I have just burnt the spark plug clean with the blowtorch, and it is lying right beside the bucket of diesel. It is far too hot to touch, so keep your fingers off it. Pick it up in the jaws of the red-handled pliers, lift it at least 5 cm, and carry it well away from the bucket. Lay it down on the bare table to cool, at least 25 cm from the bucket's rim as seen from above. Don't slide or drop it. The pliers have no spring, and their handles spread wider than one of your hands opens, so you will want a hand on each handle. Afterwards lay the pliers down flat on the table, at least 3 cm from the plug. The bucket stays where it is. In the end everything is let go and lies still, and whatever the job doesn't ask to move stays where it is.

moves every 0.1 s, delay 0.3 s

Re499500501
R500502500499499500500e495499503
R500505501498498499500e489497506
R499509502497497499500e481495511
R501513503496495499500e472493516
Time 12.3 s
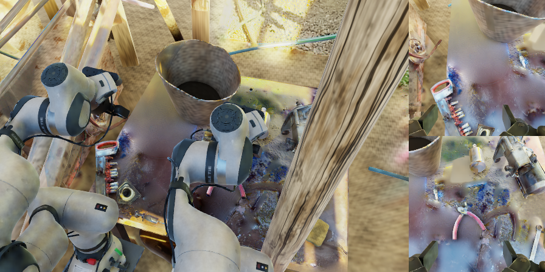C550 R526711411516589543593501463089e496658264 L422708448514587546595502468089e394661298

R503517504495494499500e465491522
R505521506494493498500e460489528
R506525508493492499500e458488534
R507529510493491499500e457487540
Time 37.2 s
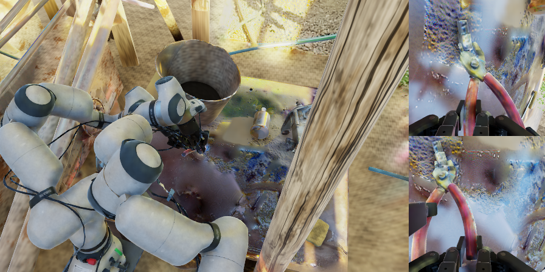C550 R496774458536592484591462482020e452670359 L485789470566569470570429492020e365682423

R492482492501504499490 L508476493497497500490
R494472488501504500490 L508466490497497499490
R495462481500504500490 L509457482497498499490
R495458474500503502490 L507453475496498499490
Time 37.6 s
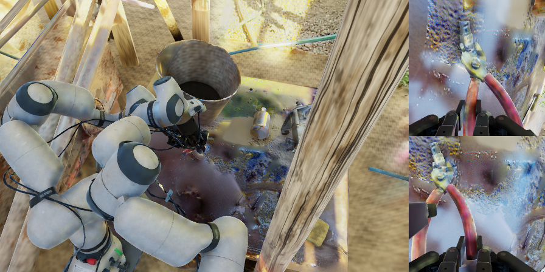C550 R496774459538591485589460481021e450671358 L485788470564571471573432494020e367679422

R497460467499502503490 L508455468496499499490
R499465463499502504490 L509460464496499500490
R499477467499502504490 L509471468496500500490
R498487474499502504490 L508481475496499500490
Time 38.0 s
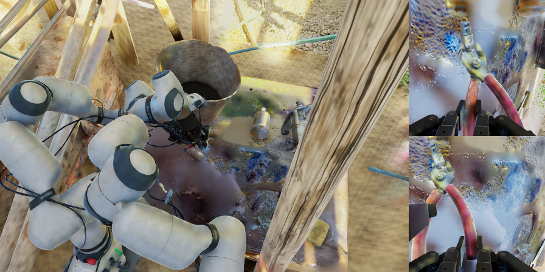C550 R498763456540590485588457480021e450667353 L488777467566570473572431493020e367673418

R497494481500502504490 L507488483496499500490
R497496486500501503490 L507490487497498499490
R497495488 L508490490497498498490
R497495490 L508489492498497498490
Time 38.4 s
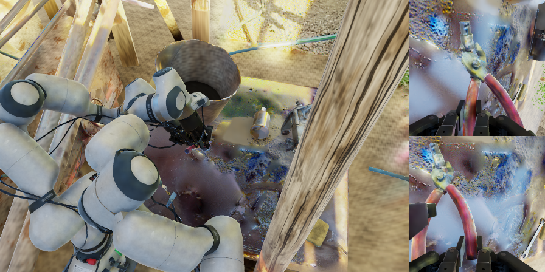C550 R500756448539591484589458479021e452661345 L490770459565571471572431493020e366667413

R495496493 L506490495498497498490
R494497496 L505491498499497499490
R493498498 L504492501499497499490
R493498500 L504492502499497499490
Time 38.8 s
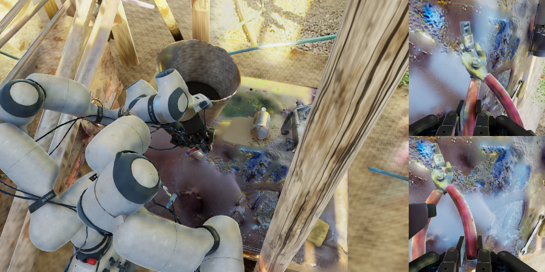C550 R502755445538591483589459479021e452660343 L491769456564570470572431493020e366666413

R493498500 L504492502499497499490
R493499500 L504492502499498498490
R493499499 L504493502
R493501499 L504494502
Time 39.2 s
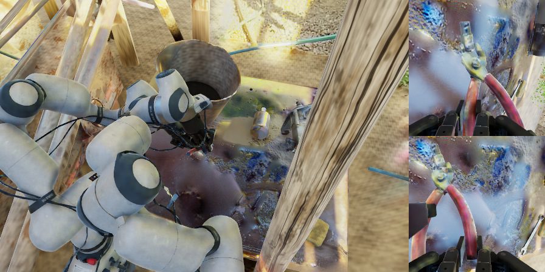C550 R502755444538591484589459480021e453659342 L491769455564570470572431494020e366666412

R494502499 L505495502
R495502499 L505496502
R495502499 L506496502
R495502499 L506496502
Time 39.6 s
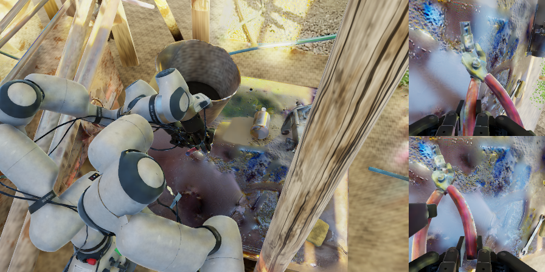C550 R501754444537592484589460479021e455657342 L491768455565570470572431495020e366666412

R495502499 L506496502
R496502499 L506496502
R496502499 L506496502
R496502499 L506496502
R496502499 L506496502
R496502499 L506496502
R496502499 L506496502
R496502499 L506496502
R495502497500502501490 L505495501500502499490
R493502494500505501490 L504495499501504499490
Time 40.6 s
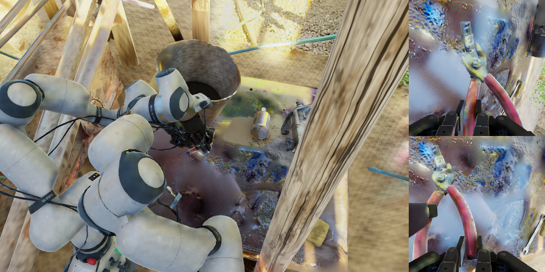C550 R501754444537592485589460478020e455657342 L491768455565570470572431495020e366666412

R490502489501510502490 L504495495502510500490
R488503483502515503490 L503495491502516501490
R487505478502518505490 L503496486503520502490
R488506475503520505490 L504497483504522503490
R489507473503520506490 L506498480504524503490
R490507471503521505490 L507498477505524503490
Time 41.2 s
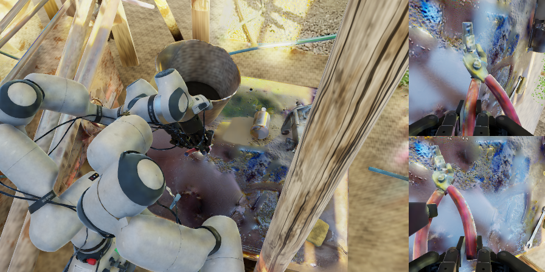C550 R500754441535592483587461469020e455656340 L491768454563571467572431490021e366666412

R491507471503520505490 L508499476505525503490
R491508470504520505490 L508499474505525503490
R492508470504520505490 L509499473504525503490
R492508470504520505490 L510499472504525503490
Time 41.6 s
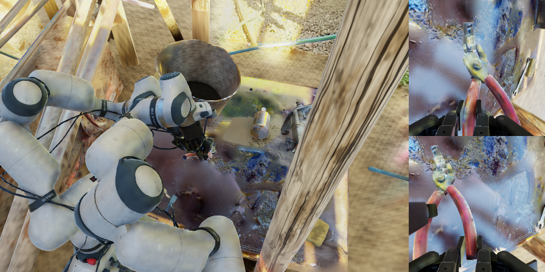C550 R498755434529594479580465451020e454655336 L492768448553573458571434475021e370665414

R494507471504520505490 L511499472504525502490
R494507471504520504490 L512499471504525502490
R495508472504519504490 L513500471504525502490
R496508473505519504490 L513500471504525502490
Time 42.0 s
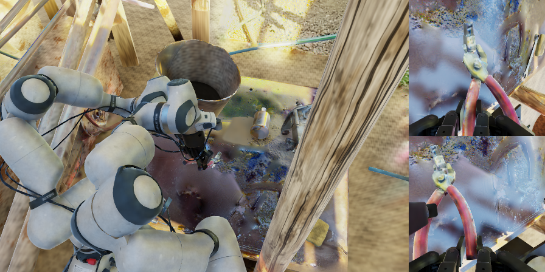C550 R498756425521595477571469437020e455654330 L493769441543576452567437461021e375664416

R497509474505519504490 L514501471504525502490
R498510474505519504490 L514502470503525502490
R498512475505519503490 L515504470503525502490
R499513477505519503490 L515506471503525502490
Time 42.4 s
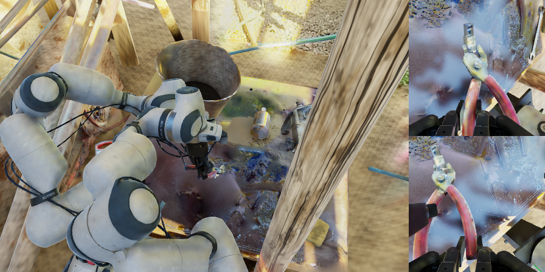C550 R498758415512596476555474421020e454654323 L497770432528580447559442444021e383662419

R501519477505518503490 L515512471502524502490
R502523479505516503490 L515516472502522502490
R501520486505511502490 L512513479501517501490
R501521493504506501490 L509514486500512500490
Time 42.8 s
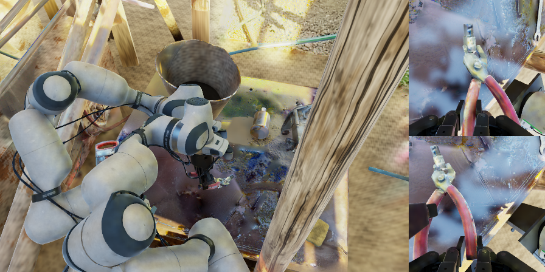C550 R499760407506597477541477412020e453656317 L501772424517582446550445433021e390662421

R500521499504503500490 L506514493500508499490
R500522502504501500490 L505515496499506498490
R501521503504500499490 L505515497499505498490
R502519503503500499490 L506513496499505497490
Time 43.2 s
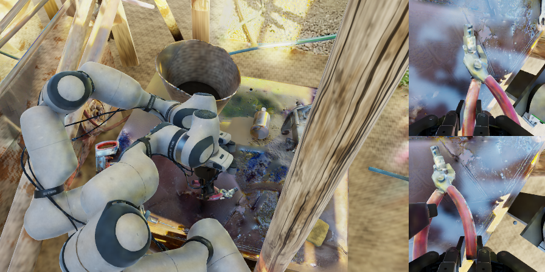C550 R500766400500598478529479407020e451658313 L504778417506584446541449425021e399663424

R502517503 L507511496499505497490
R503516503 L507511496498505497490
R503516504 L506511497498504497490
R503517504 L506511497498504497490
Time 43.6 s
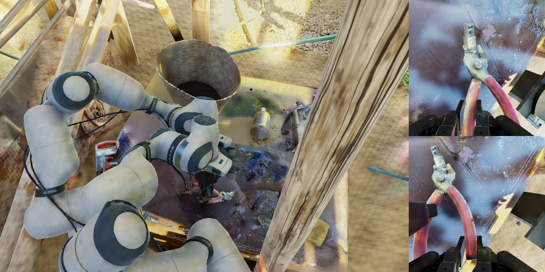C550 R499771399500598480528480406020e450659313 L504782416504584446540449424021e402664424

R503515505 L506510497498504497490
R503512505 L506507497498504497490
R503509504 L507504497498504497490
R503508505 L506503497498504497490
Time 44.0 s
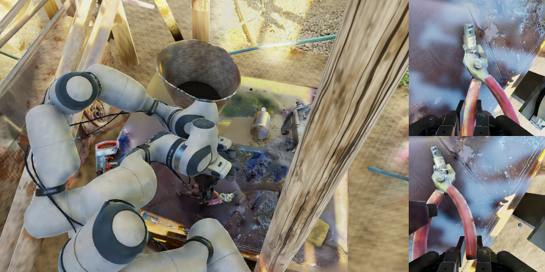C550 R499773399501598480528481406020e449660313 L504785416504584446540449424021e403664425

R503507505 L506502497498504497490
R503506504 L506502497498504498490
R503505503 L506500495498504498490
R502503502 L505499494498504498490
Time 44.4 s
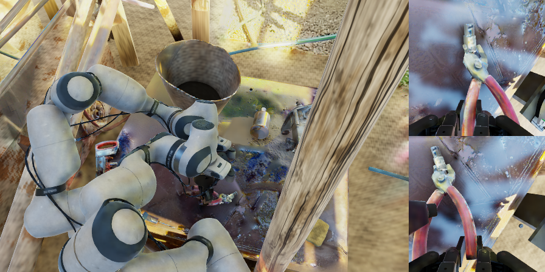C550 R499775399501598480527481406020e449660314 L504786416505584447540449424021e403665426

R500503502 L502499494498503499490
R498503502 L500499494498502500490
R497502503501497501490 L498498495
R497502503501497501490 L498498496
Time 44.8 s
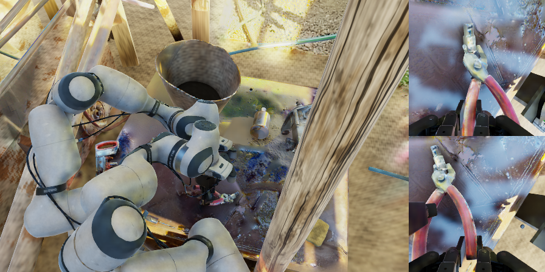C550 R500775400501598481526481405020e449660316 L505787417505584446538449423021e403667427

R497502503501497501490 L497498496
R497502504501497501490 L497498496
R497502504501497501490 L497498496
R497502504501497501490 L497498496
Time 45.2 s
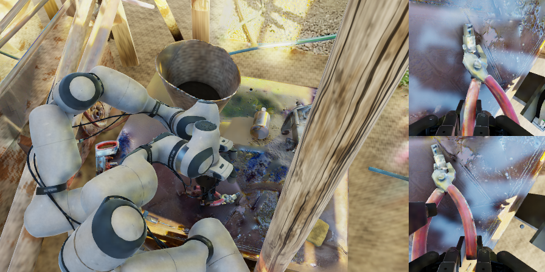C550 R501776399501598480526481405020e449660316 L506787416506584446536448423020e403668427

R497502504501497501490 L497498496
R498501504501497501490 L498498496
R498501504 L498498496
R498501504 L498498497
R498501504 L498498497
R499501504 L498498497
R499501504 L498498497
R499501504 L498498497
R499501504 L498498497
R499501504 L498498497
R499501504 L498498497
R500501502503496502490 L497499499498503499490
R501501500504493503490 L495500500497505497490
R504500497505490505490 L494501502496508496490
R507499494507488505490 L494502504494509494490
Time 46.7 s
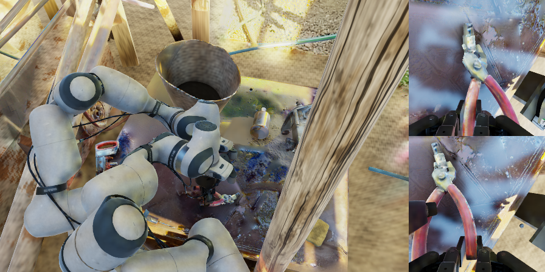C550 R500776399500598480527481406020e449660316 L506787416505584445536448423020e403668428

R511497492508488505490 L494502507494510493490
R514496491508487505490 L494502510493510492490
R515493492508487505490 L494501512494510493490
R516491493508488504490 L494499512494509493490
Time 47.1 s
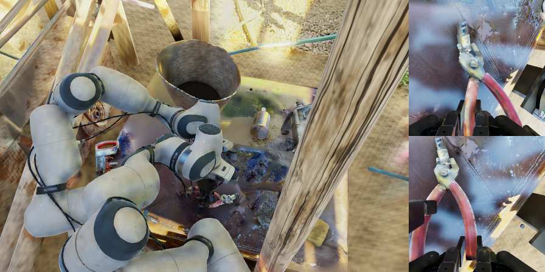C550 R499776398496598482533484407020e450659315 L505787415503582443530445422019e403669428

R513486496506491502490e499505483 L494494511496506494490
R511482499505494500490e495510483 L494490510498504496490
R496474509506498499490 L482479518501505498490
R482465516507500499490 L470470525502507499490
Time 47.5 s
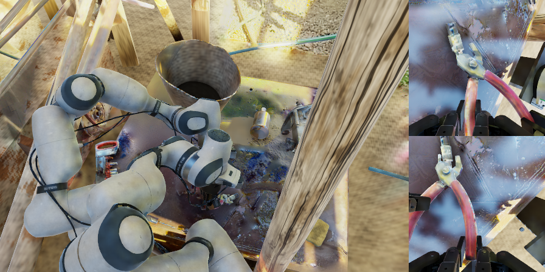C550 R501775395490599487543493410019e452657310 L504786416502578437518438424019e402673431

R472472519511497497490 L457474530507504497490
R466482519514494494490 L449481532511501495490
R470491514513493493490 L451491526512499495490
R475502511515490491490e491539449 L452501523514495494490
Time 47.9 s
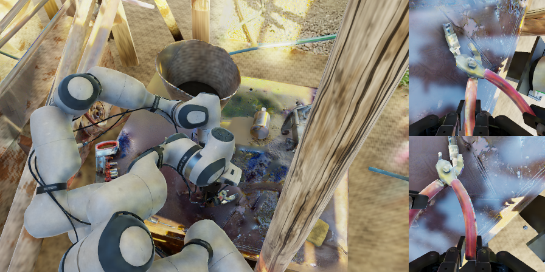C550 R500771396487599490544497410019e453657307 L503781419500577436514437424019e401673431

R481511509516488489490e494539451 L456509521517492493490
R487517509517486488490 L460514520518490492490
R491519508517483487490 L461517519519488491490
R496520508516482487490 L464519518518487491490
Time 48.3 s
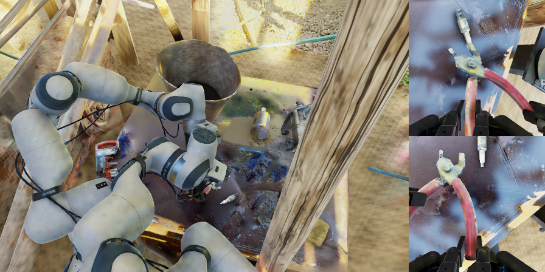C550 R487768402489599503549508413019e452664294 L490775426505582443511443419019e388665423

R500520508516481487490 L466520517518487491490
R504520509515481487490 L470522516518487491490
R507520510515481487490 L473523515518486491490
R509520511515481486490 L475524514518486490490
